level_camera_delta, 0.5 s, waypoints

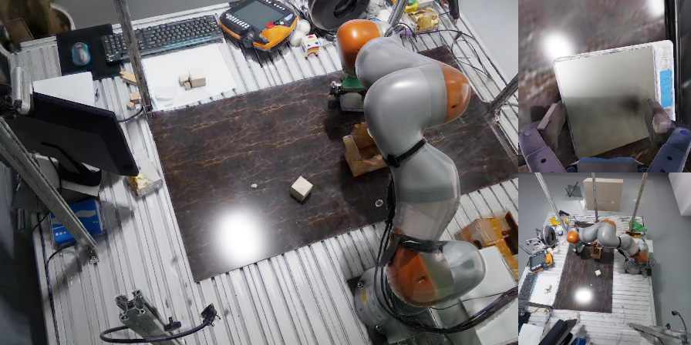R 428 1324 973, 19 97 17, 98 -17 -9, 79. Camera 1349, 6 89 44, 100 -7 0

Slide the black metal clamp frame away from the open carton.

R511490499521496501499
